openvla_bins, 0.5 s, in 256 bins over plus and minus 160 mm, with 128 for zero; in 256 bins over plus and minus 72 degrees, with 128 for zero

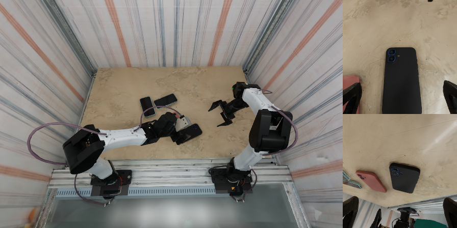R 237 20 842, -54 46 70, 44 87 -23, 92. L 67 80 811, 70 1 71, 45 77 -45, 93. Camera 849, 0 -50 -87

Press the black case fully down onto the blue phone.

128 128 128 128 128 128 254 129 128 128 128 128 128 255
